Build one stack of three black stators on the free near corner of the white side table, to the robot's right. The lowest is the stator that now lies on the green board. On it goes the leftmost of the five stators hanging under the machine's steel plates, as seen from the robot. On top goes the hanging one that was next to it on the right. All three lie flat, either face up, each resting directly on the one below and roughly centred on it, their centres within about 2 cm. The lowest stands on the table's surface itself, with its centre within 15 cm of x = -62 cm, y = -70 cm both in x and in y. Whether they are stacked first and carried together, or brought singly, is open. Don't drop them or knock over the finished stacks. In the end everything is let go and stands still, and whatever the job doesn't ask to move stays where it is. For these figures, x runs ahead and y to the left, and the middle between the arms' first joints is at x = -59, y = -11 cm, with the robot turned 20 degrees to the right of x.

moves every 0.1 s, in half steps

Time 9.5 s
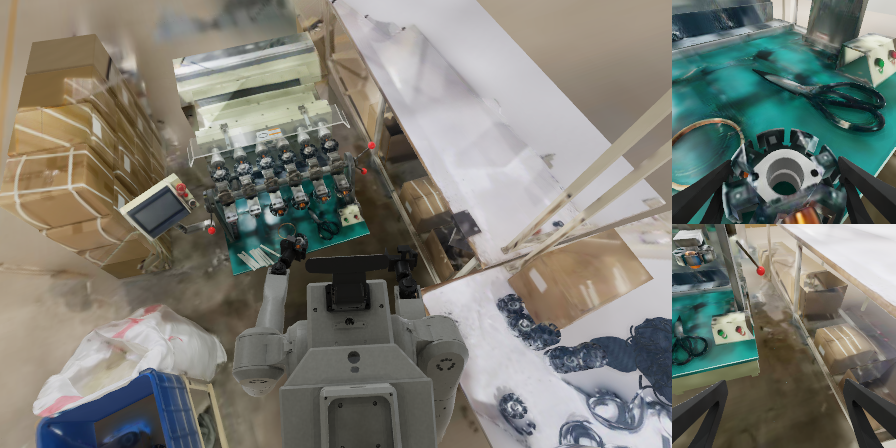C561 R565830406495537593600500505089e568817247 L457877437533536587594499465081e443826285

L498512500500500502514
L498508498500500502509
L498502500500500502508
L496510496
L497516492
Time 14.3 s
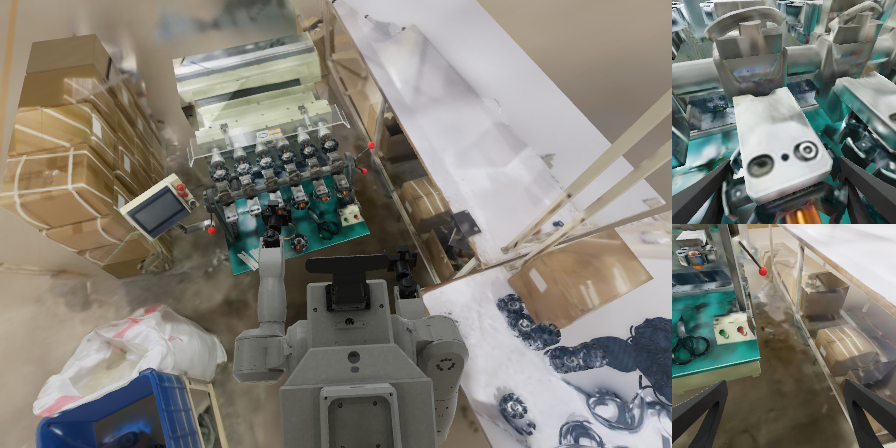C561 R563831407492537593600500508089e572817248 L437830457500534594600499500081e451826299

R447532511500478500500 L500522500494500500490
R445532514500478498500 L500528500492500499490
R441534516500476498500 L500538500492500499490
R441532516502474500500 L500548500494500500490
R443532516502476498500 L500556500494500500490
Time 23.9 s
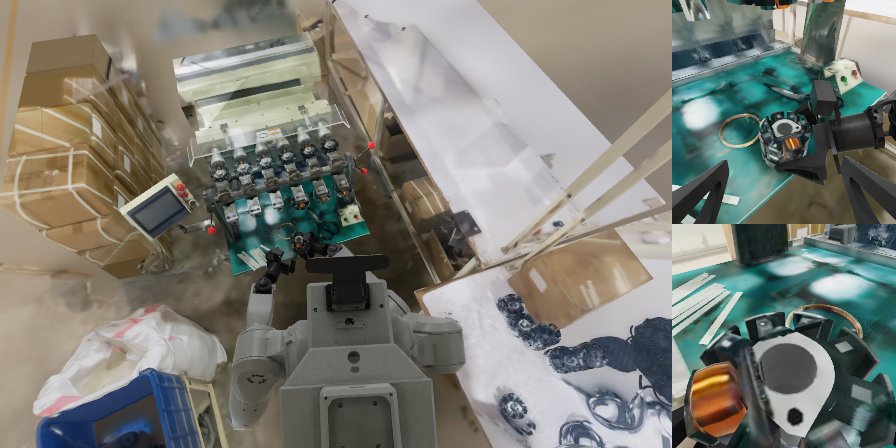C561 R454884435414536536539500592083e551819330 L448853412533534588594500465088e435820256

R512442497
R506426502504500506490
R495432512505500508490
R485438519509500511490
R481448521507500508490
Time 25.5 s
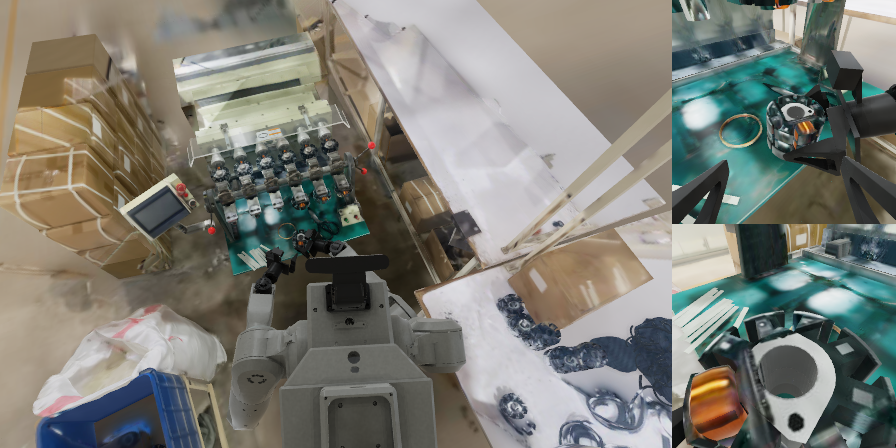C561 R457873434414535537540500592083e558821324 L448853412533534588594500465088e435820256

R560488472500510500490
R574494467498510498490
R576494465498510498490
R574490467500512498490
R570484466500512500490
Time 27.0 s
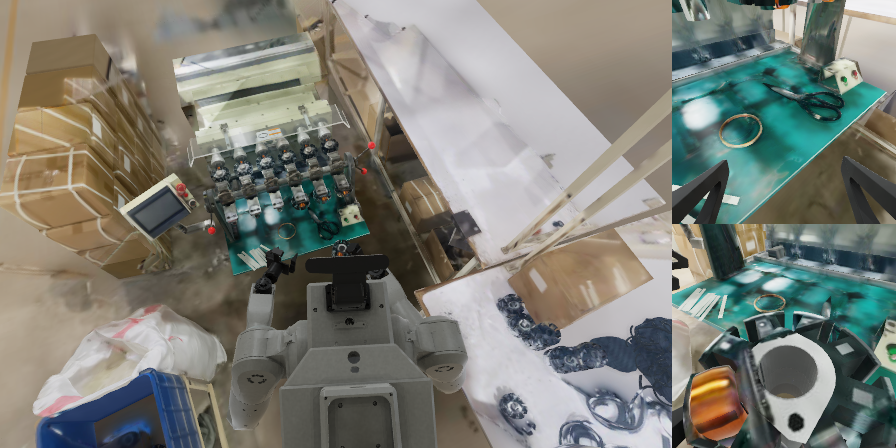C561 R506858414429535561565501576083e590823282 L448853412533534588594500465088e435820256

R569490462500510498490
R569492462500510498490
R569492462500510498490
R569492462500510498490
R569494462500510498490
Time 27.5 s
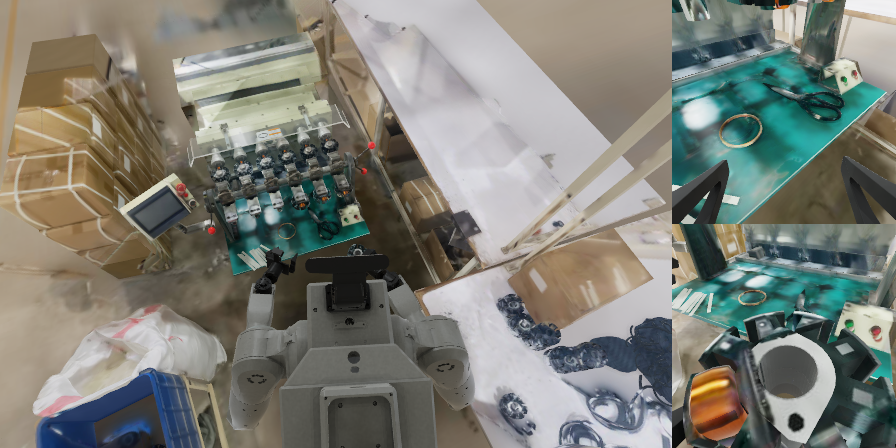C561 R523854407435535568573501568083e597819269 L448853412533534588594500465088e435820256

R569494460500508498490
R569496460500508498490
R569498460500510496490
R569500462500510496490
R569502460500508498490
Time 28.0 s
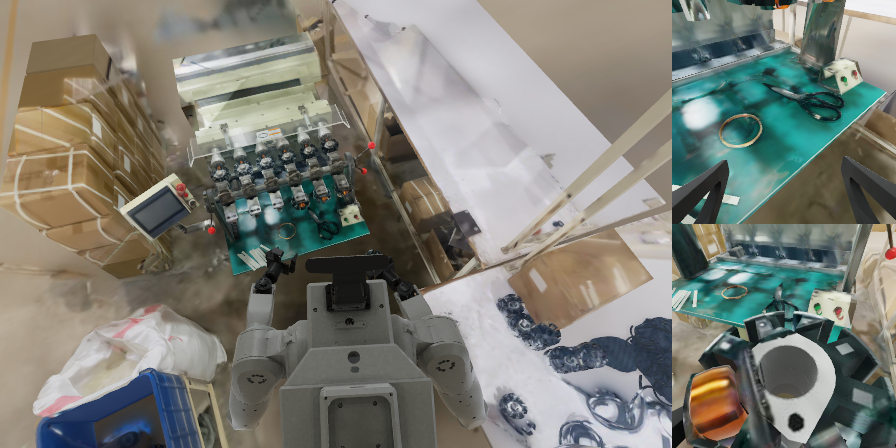C561 R540852399443535574579501561083e603813256 L448853412533534588594500465088e435820256

R567504462500508498490
R569506462500508498490
R569506462500508498490
R569506460500508496490
R569506460500508496490
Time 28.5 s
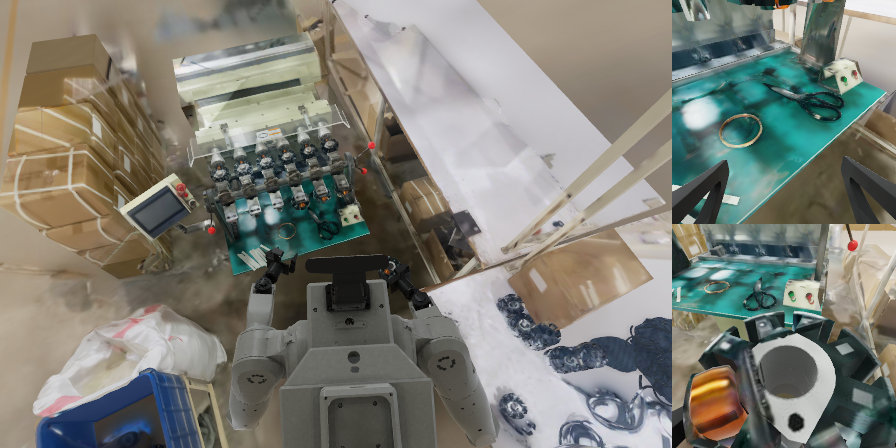C561 R558852392450534579585502553083e606806245 L448853412533534588594500465088e435820256

R567506460500508498490
R567506462500510498490
R569506462500510496490
R569506462500508496490
R569506462500508498490
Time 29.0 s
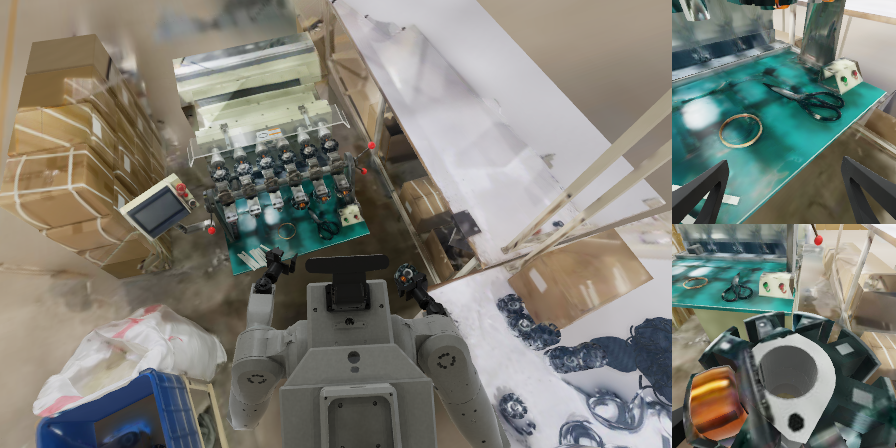C561 R575852384458534584590501544083e608799236 L448853412533534588594500465088e435820256

R568506464498508498490e492476461
R567508462498508498490e486478463
R567510462500510498490
R567510460498510498490
R571512460498510498490
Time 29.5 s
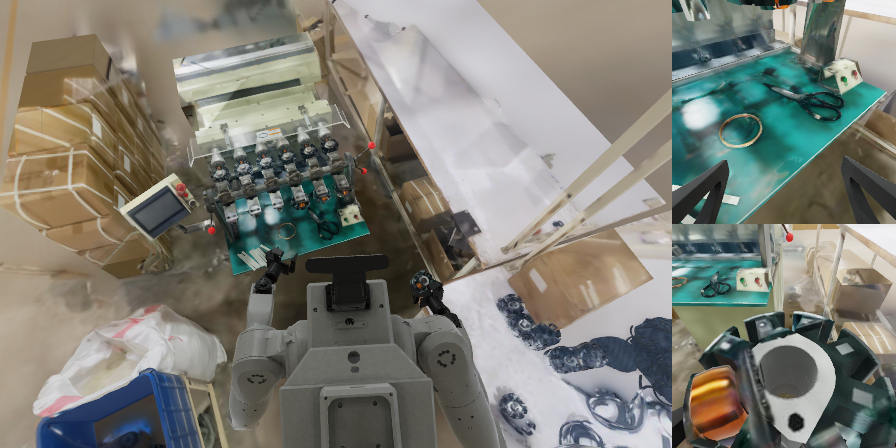C561 R592852377466534588593502535083e605795228 L448853412533534588594500465088e435820256

R575508463498510496490e474488470
R573508463498508496490e464494474
R569510462498512498490
R565514460498510500490
R571510462498508498490
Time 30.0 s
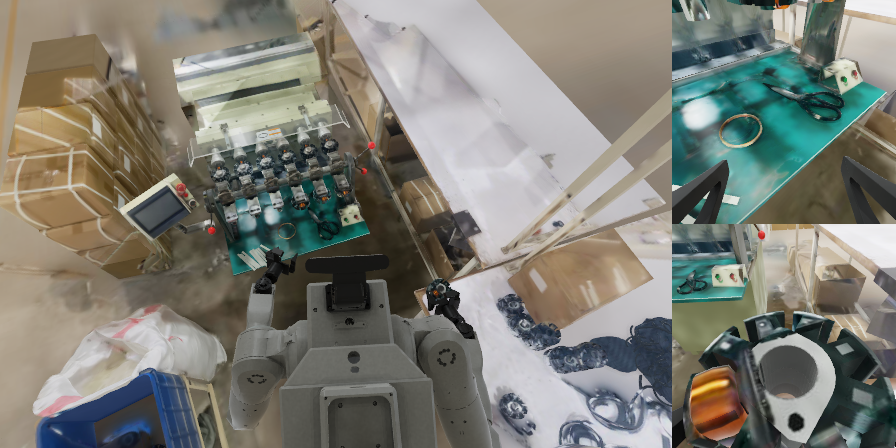C561 R608853369474534590596502527083e599793222 L448853412533534588594500465088e435820256

R576506465498510496490e459506487
R574506465498510498490e442516492
R570508464500512500490e440520494
R542514475498508500490
R535514480498504498490
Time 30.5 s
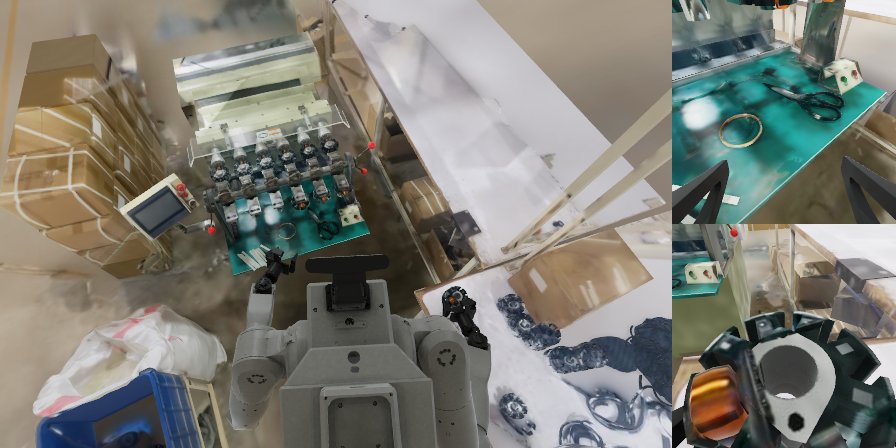C561 R623854362482534592598502518083e589795221 L448853412533534588594500465088e435820256

R537508484498502498490e469518510
R545508483498504498490e457526513
R541508487500510498490
R515520489
R511518491e475520516
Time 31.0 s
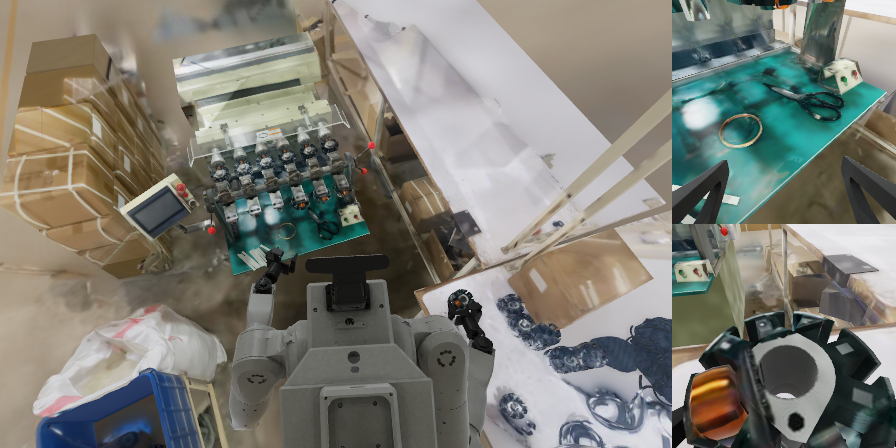C561 R629856359485535593599501516083e582799223 L448853412533534588594500465088e435820256

R516516493e469524522
R518514499
R510518497498502500490
R514516493e489510511
R514510493e485512513
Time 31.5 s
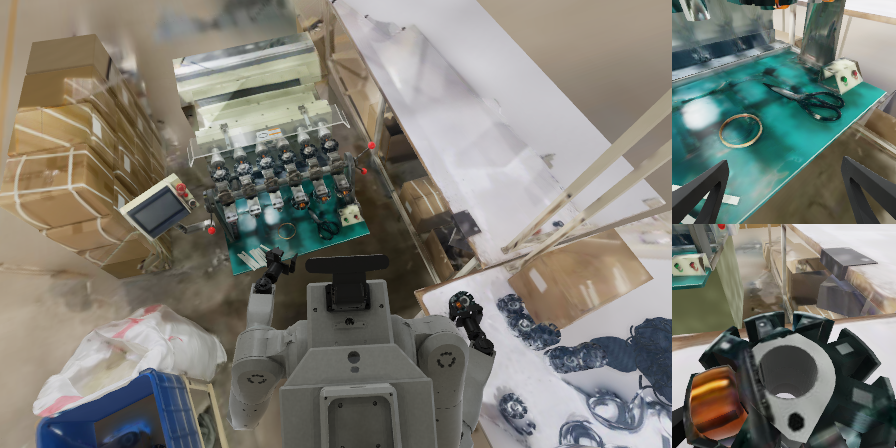C561 R632859359486535593599501514083e577803227 L448853412533534588594500465088e435820256

R512506499
R502504498
R506502498
R508502497
R508502497
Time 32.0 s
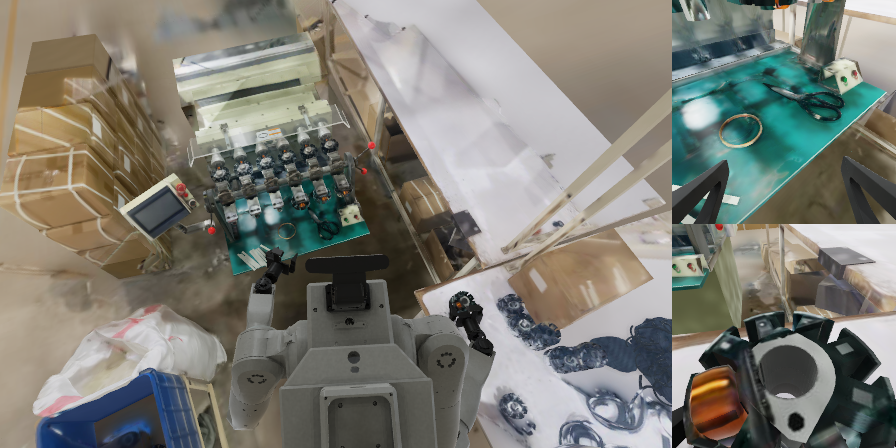C561 R632860359486535593599501514083e575804228 L448853412533534588594500465088e435820256

R506502496
R504500496
hold
hold
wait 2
R500504500
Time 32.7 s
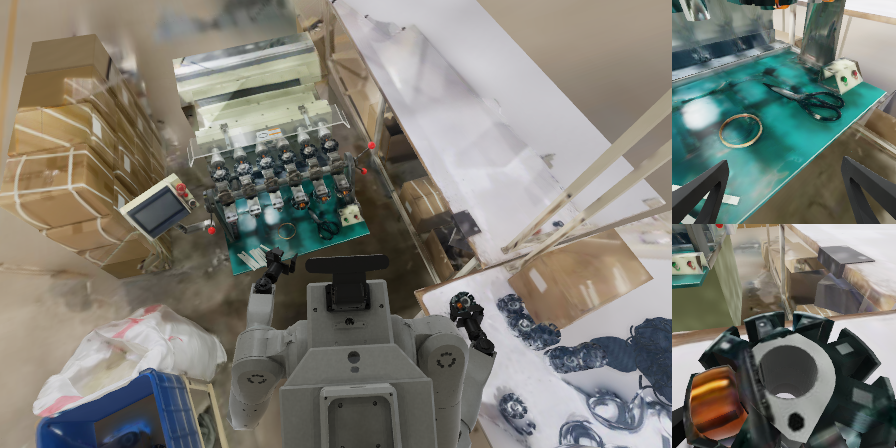C561 R632860358486535593599500514083e576804228 L448853412533534588594500465088e435820256

R500510500
R500514500
R498516502e487512513
R496508506502500502514e487512513
R498506506502502502508
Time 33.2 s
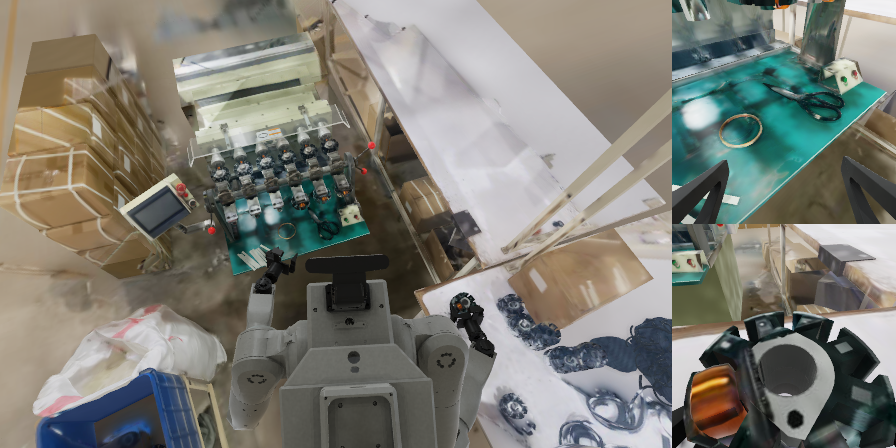C561 R633860359486533593599500515085e575805229 L448853412533534588594500465088e435820256

R496506504500502502507
R495524492492500501500
R493532486490500503500
R493534486490500503500
R495524490492500501500
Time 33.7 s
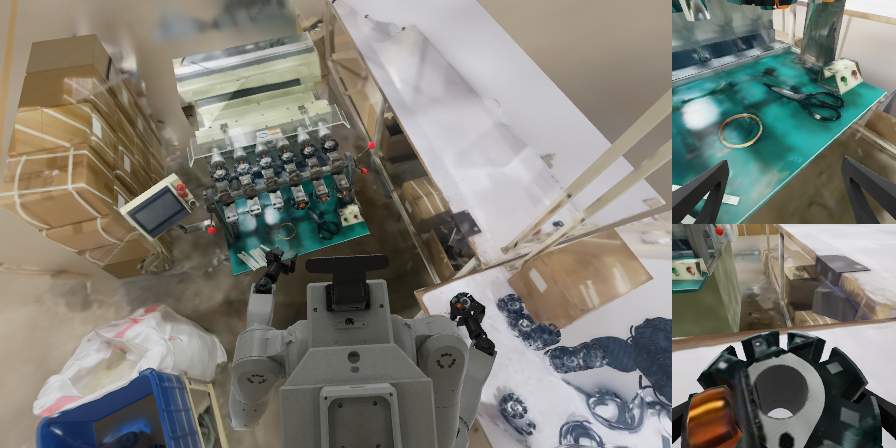C561 R633859360486532594599499515089e575805229 L448853412533534588594500465088e435820256

R497506480
R500490468
R505480456
R507474450
R506468444e470478470
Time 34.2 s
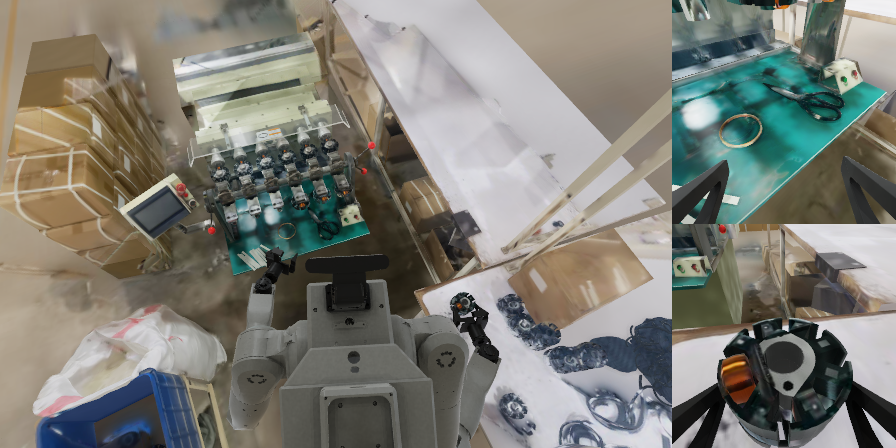C561 R634855352486534593599499515089e574801224 L448853412533534588594500465088e435820256

R506464440e464478472
R505468446
R501474452
R500486470
R503496486e486500499
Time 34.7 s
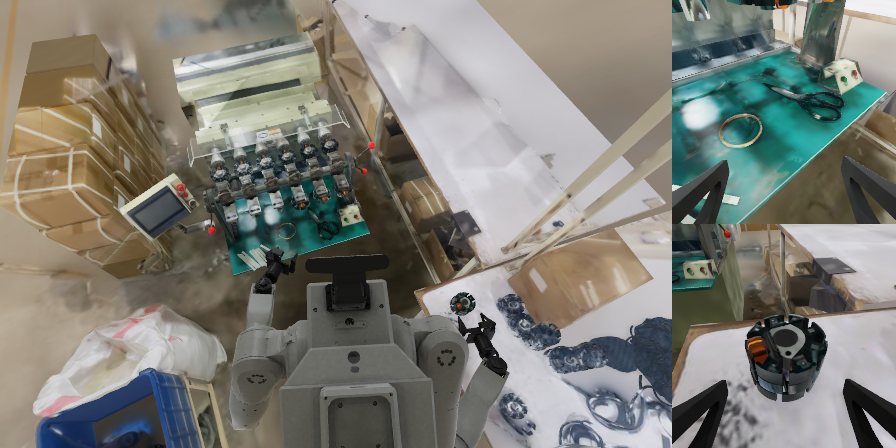C561 R636849341486534593599500515089e569797218 L448853412533534588594500465088e435820256

Re488506505
R498502504
hold
hold
hold
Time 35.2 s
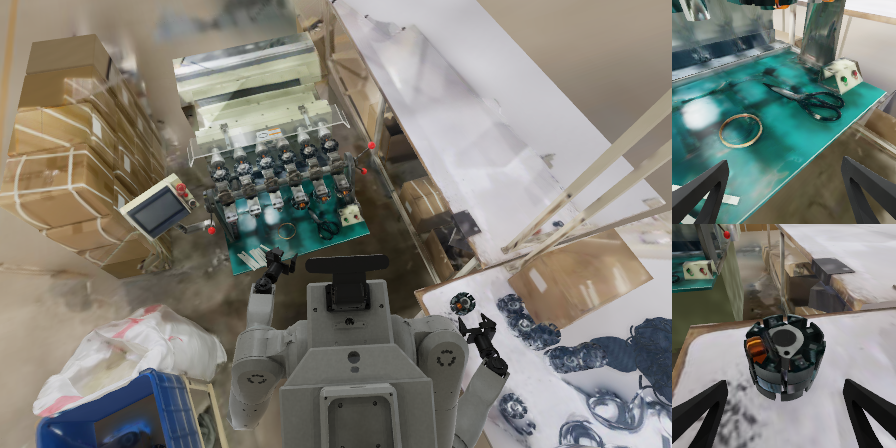C561 R636849341486534593599500515089e568797219 L448853412533534588594500465088e435820256

hold
hold
hold
hold
hold
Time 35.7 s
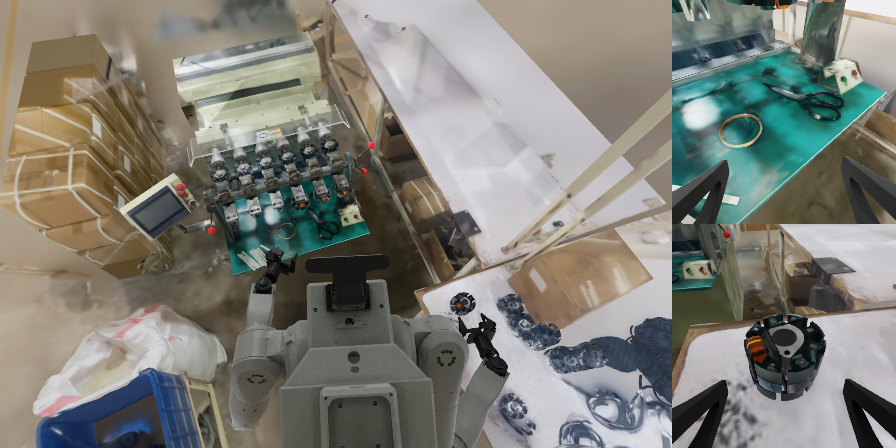C561 R636849341486534593599500515089e568797219 L448853412533534588594500465088e435820256

hold
hold
hold
hold
hold
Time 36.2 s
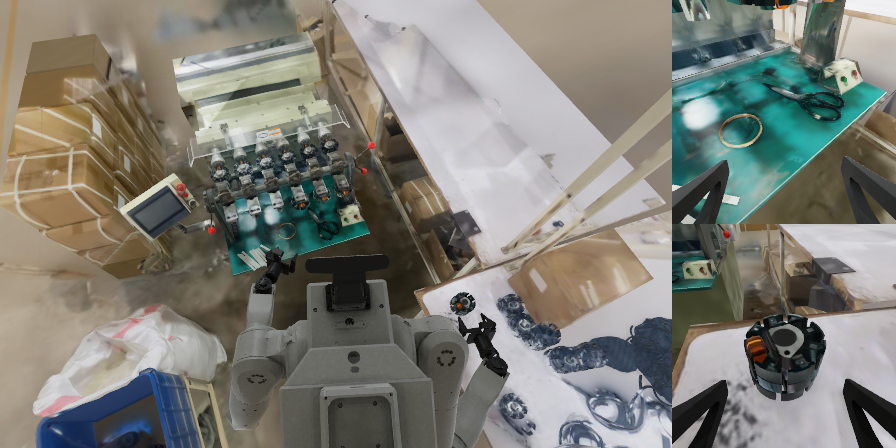C561 R636849341486534593599500515089e568797219 L448853412533534588594500465088e435820256

done
